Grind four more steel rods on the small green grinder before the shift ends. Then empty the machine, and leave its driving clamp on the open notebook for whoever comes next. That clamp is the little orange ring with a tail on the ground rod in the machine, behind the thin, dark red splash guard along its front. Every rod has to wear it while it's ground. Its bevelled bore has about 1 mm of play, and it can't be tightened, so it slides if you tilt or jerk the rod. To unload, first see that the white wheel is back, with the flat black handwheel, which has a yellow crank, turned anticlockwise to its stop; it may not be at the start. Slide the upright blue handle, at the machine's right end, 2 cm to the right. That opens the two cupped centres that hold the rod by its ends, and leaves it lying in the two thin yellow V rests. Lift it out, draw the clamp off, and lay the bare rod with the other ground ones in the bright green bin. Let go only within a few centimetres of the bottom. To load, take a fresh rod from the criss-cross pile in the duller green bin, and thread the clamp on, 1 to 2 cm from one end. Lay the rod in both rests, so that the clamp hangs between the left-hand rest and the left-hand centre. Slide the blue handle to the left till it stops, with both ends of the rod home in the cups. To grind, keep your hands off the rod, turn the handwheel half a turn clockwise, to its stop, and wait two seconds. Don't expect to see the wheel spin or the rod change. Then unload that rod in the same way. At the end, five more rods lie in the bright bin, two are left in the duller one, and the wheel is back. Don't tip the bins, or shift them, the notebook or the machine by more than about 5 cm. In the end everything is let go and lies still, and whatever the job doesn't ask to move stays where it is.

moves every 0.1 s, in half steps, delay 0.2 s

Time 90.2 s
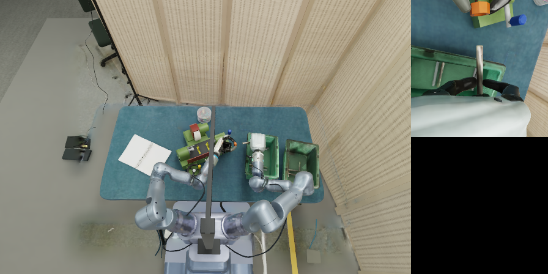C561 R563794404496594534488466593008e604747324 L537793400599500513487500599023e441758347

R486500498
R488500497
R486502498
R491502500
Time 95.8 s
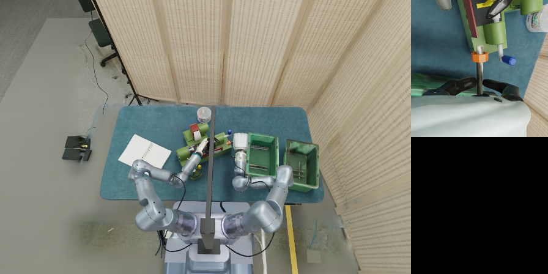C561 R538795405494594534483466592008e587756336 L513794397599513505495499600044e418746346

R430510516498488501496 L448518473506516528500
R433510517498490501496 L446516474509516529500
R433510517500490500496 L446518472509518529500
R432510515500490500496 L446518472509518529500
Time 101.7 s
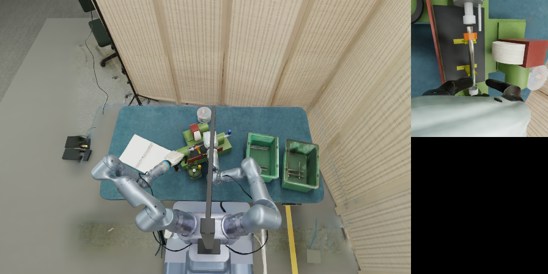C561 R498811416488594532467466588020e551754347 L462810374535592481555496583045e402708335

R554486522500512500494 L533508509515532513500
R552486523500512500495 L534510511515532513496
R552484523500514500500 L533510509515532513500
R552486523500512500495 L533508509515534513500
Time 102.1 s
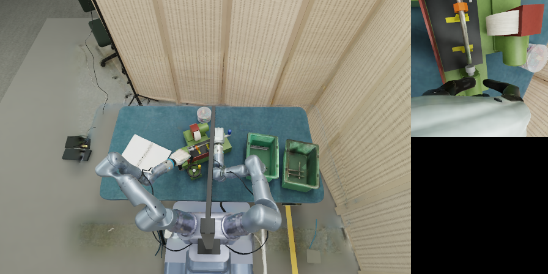C561 R510808422491594533475466591010e556750348 L469811376523596484573494568045e405710339

R554488522501510502500 L534508511515534513500
R554494522 L532510512516534515500
R552498523 L534510511515534513500
R555498524 L535508510515534513495
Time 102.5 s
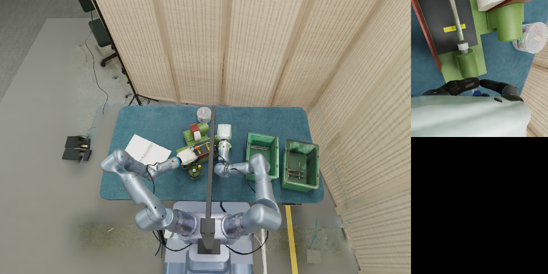C561 R521805426494594534482466592000e561748349 L475813378510599491588496547045e410710343

R552498523 L535508510516534515495
R552498523 L535510510515532513500
R552500523 L531514510514528511500
R533498516 L518510505507516506500
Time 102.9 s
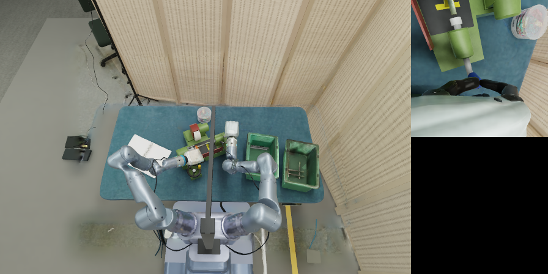C561 R531805431493594534483466592000e569746348 L482815380498600500597502525043e415711346

R519506509 L508522503503506501500
R512514508 L503534503503504501500
R518516505 L502536499
R510512502 L501524502
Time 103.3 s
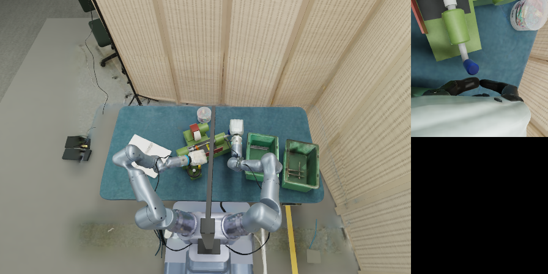C561 R538806434493594534483465592000e573745347 L485819381495600506599505514043e419714349

R503512503 L501520502
R500512500 L501518502
R499512498 L500518500
R500510500 L498516501
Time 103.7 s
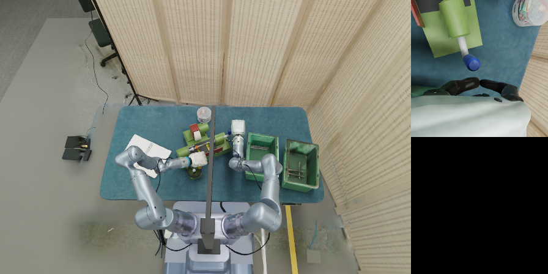C561 R540809435493594534483466592000e573747347 L486824381494600506599505514043e420719350

R500510500 L498516501
R498512501 L500516500
R500510500 L500512500
R499504498 L500506500500500500493
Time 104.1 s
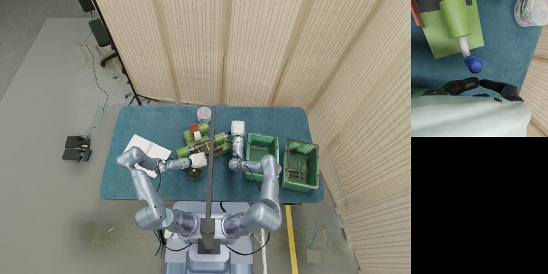C561 R540811435493594534483466592000e573748347 L486827381494600506599505513043e420721350

L501502502500500500493
L501500502500500500487
L500500500500500500487
L500502500500500500487
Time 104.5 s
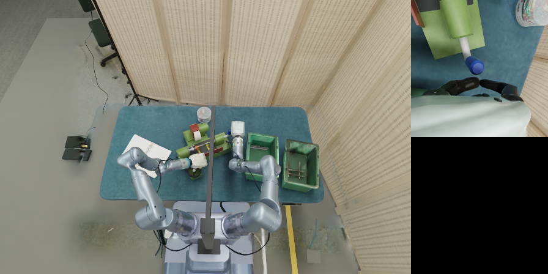C561 R540812435493594534483466592000e572749346 L486828381494600506599505514032e420723350

L500502500500500500489
L500500500500500500492
L500500500500500500495
L500500500500500500495
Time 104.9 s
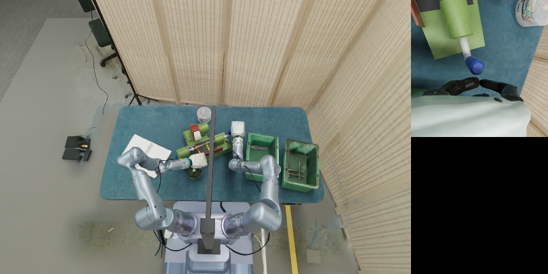C561 R540812435494594534483466592000e572749346 L486828381494600506599505513017e420723350

hold
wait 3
R492500497
R484500494
R476500491
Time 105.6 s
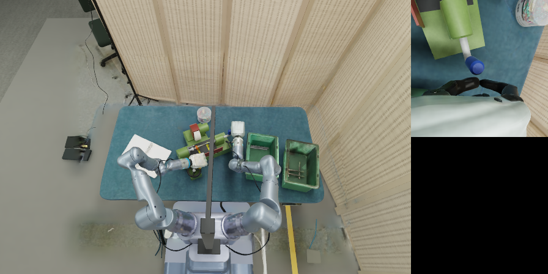C561 R540812434494594534483466592000e572749346 L486828381494600506599505513017e420723350

R476500491
R478500495
R480500494
R480500494
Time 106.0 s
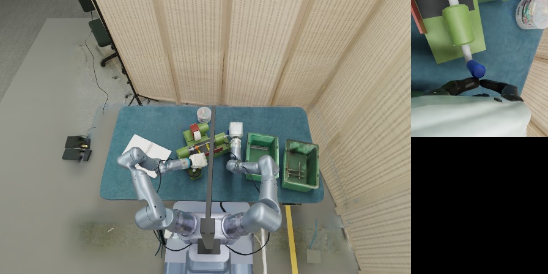C561 R537812433494594534483465592000e570750347 L486828381494600506599505513017e420723350

R480500494
R480500494
R478500495
R480500496
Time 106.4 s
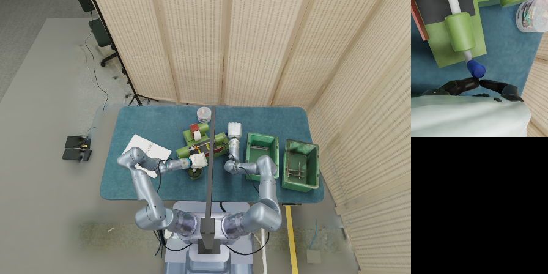C561 R535812432494594534483465592000e569750347 L486828381494600506599505513017e420723350

R483502497
R483502497
R483502497
R483502497
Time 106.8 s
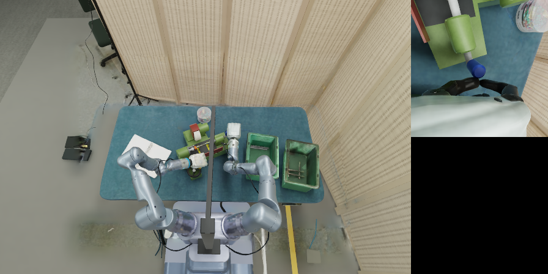C561 R534812432495594534484465592000e568751347 L486828381494600506599505513017e420723350

R483502497
R483502497
R483502497
R483502497
R483502497 L502500490500500500487
R483502497 L505500482
R483502497 L502500466
R483502497 L495500456
R483502497 L481500454
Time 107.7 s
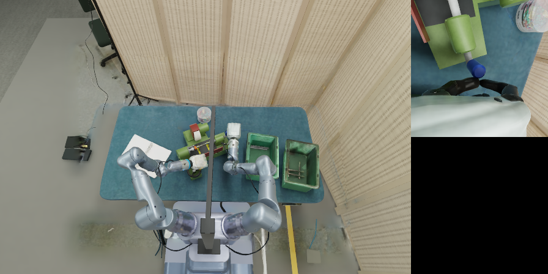C561 R534812432495594534484465592000e568751347 L486828378494600507599505513017e419723350

R483502497 L471500456
R483502497 L457500469
R483502497 L452500480
R483502497 L450500496
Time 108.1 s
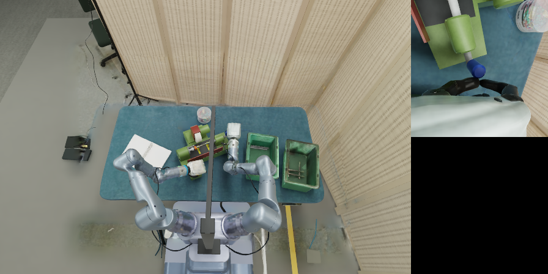C561 R534812432495594534484465592000e568751347 L482828370494600506599505513017e415723348

R483502497 L453500508
R483502497 L464500512
R483502497 L473500517
R483502497 L478500519
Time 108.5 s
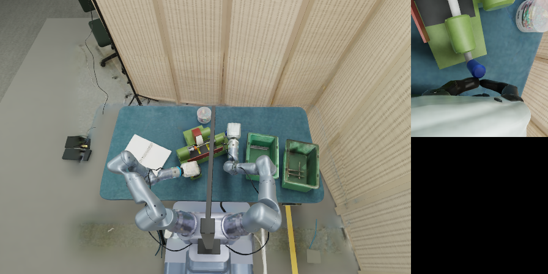C561 R534812432495594534484465592000e568751347 L474828368495600505599504513017e411722345

R483502497 L480500520
R483502497 L482500519
R483502497 L487500515
R483502497 L490500516
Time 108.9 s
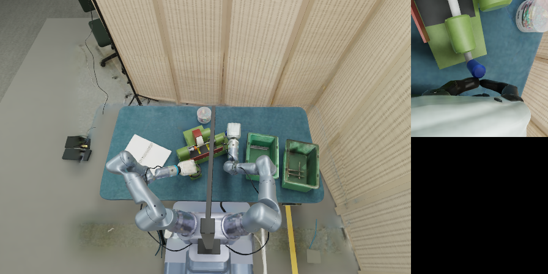C561 R534812432495594534484465592000e568751347 L470828370495600505599504513017e410721345

R483502497 L490500518
R483502497 L491500519
R483502497 L494500511
R483502497 L498500505
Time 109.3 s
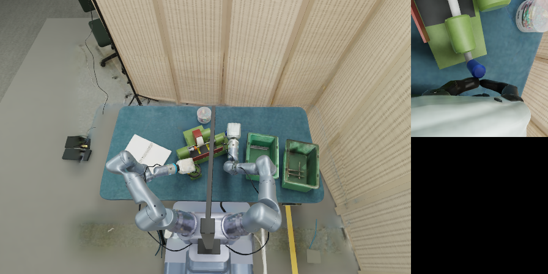C561 R534812432495594534484465592000e568751347 L468828373495600505599504514017e410720345

R483502497 L498500505
R483502497 L498500505
R483502497 L498500505
R483502497 L498500505
R483502497 L498500505
R483502497 L498500505
R483502497 L498500505
R483502497 L498500505
R483502497 L498500505
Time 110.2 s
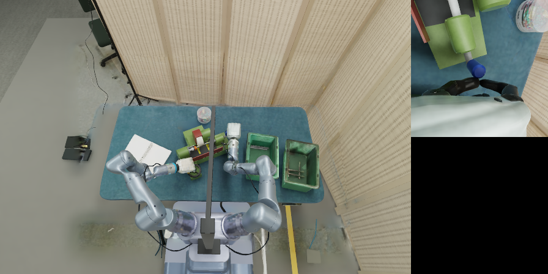C561 R534812432495594534484465592000e568751347 L468828373495600505599505513017e411720345

R483502497 L498500505
R483502497 L498500505
R483502497 L498500505
R483502497 L498500505
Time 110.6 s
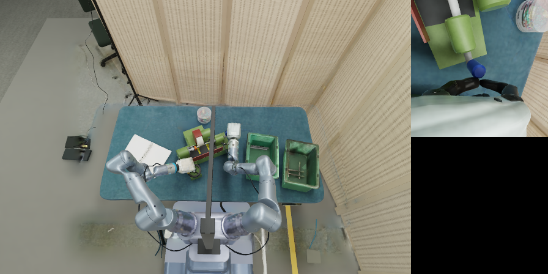C561 R534812432495594534484465592000e568751347 L468828373495600505599505513017e411720345

R483502497 L498500505
R483500497 L498500505
R483502497 L498500505
R483502497 L498500505
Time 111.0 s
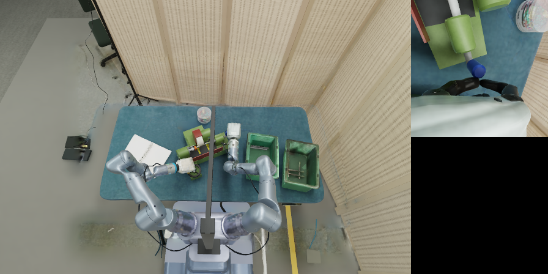C561 R534812432495594534484465592000e568751347 L468828373495600505599505513017e411720345

R483502497 L498500505
R483502497 L498500505
R483502497 L498500505
R483502497 L498500505
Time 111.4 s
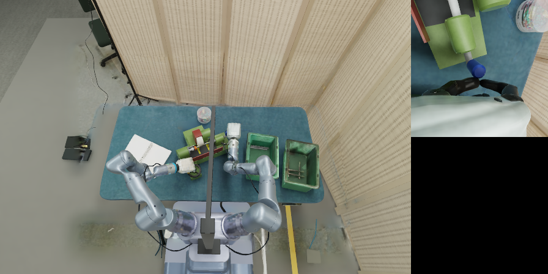C561 R534812432495594534484465592000e568751347 L468828373495600505599505513017e411720345

R483502497 L498500505
R483502497 L498500505
R483502497 L498500505
R483502497 L498500505
